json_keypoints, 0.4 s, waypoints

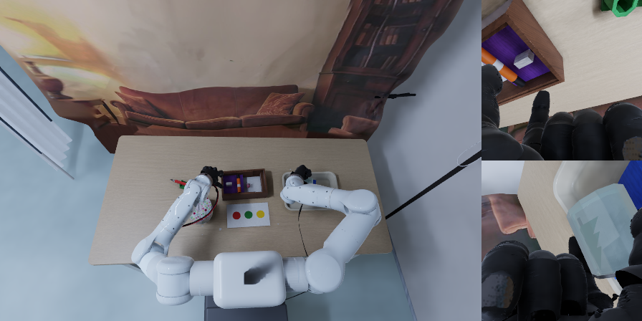R 488 -348 142, -10 -44 -89, -97 23 0, 54, tips -7 -110 196, 0 -178 197, -5 -135 119, 4 -134 105, 26 -135 103. L 498 117 149, -12 -50 -86, 99 3 -15, 51, tips 4 122 197, 11 186 195, -2 143 106, 14 142 90, 39 133 86. Camera -103 27 1410, 50 -2 -87, -4 -100 0
{"right": {"points": [500.5, -295.8, 249.4, 524.2, -356.9, 142.3, 451.7, -340.0, 142.4], "thumb": [-7.3, -110.2, 196.3], "index": [0.1, -177.7, 197.5], "middle": [-5.5, -135.5, 118.8], "ring": [4.1, -134.5, 104.9], "little": [25.6, -135.2, 102.7]}, "left": {"points": [512.3, 177.2, 251.8, 533.1, 117.8, 143.7, 463.2, 115.9, 154.4], "thumb": [3.5, 121.7, 196.8], "index": [10.8, 185.6, 195.3], "middle": [-1.5, 142.6, 105.9], "ring": [14.1, 142.4, 90.0], "little": [39.4, 133.2, 85.9]}}

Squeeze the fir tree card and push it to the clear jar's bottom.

{"right": {"points": [501.1, -302.1, 249.1, 517.8, -362.3, 142.0, 457.7, -347.1, 142.1], "thumb": [-7.5, -110.2, 196.3], "index": [-0.1, -178.1, 197.7], "middle": [-5.6, -135.5, 118.7]}, "left": {"points": [512.5, 176.8, 252.0, 532.7, 117.4, 144.0, 464.2, 115.5, 154.5], "thumb": [3.2, 121.2, 196.9], "index": [10.9, 185.6, 195.2]}}
